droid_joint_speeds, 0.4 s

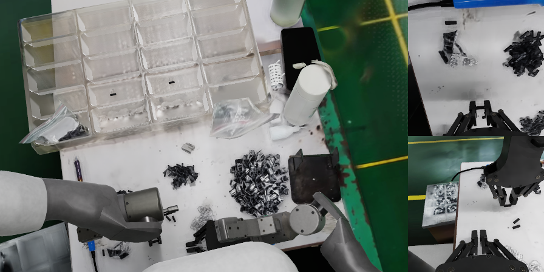R joints -19 24 -24 -96 -7 -9 56, 186 30 25, 1 92 -38, 100 -1 0, 5. L joints -91 26 133 -115 98 -51 -10, 244 99 26, 0 0 -100, 100 2 0, 13. Camera 105 17 1117, 28 -5 -96, -19 -98 0

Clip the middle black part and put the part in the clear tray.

[0.24, -0.20, -0.14, 0.09, -0.09, 0.20, 0.02, 1.00, 0.01, 0.12, 0.01, -0.26, -0.10, -0.05, -0.25, 1.00]
